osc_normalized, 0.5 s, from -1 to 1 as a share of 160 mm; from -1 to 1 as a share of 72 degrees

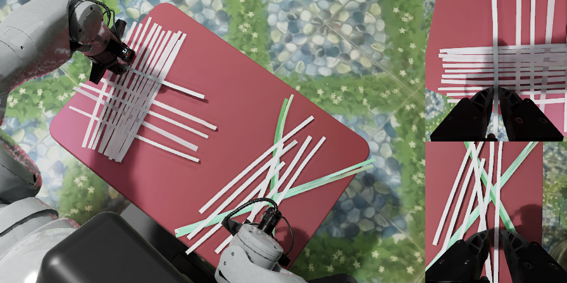R 217 -17 28, 30 5 -95, 15 -99 -1, 19. L 299 468 30, 19 -12 -98, -94 -31 -14, 7. Camera 98 1 1040, 20 18 -96, 68 -74 0

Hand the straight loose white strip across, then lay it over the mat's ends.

[0.002, 0.000, -0.065, -0.005, -0.003, -0.002, 1.00, -0.002, 0.001, -0.068, -0.002, 0.002, 0.001, 0.47]
